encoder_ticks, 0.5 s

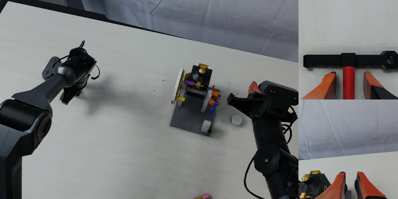R joints 12 87 -54 37 -5 -21, 448 -210 266, 92 13 -38, 4 -97 -22, 14. L joints 1 131 -93 22 58 -100, 446 330 18, 6 34 -94, 99 -12 2, 32. Camera 68 -32 895, 41 10 -91, 25 -97 0
2189,3036,1431,2465,1989,1810,14,2062,3544,989,2295,2703,914,32

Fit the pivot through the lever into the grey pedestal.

2189,3036,1431,2465,1989,1810,14,2062,3542,987,2294,2706,916,0
